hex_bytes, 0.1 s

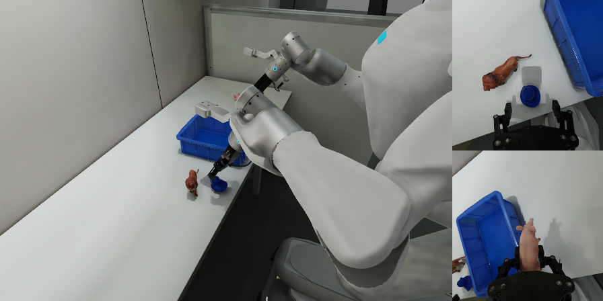R 69 455 863, -60 80 9, 61 38 70, 29. L -15 498 546, -33 91 27, 63 0 77, 70. Camera 586, 0 62 78, 100 0 0

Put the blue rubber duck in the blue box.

7CA76482789677F6FAFFF7CA7FB8A88007F87FD000
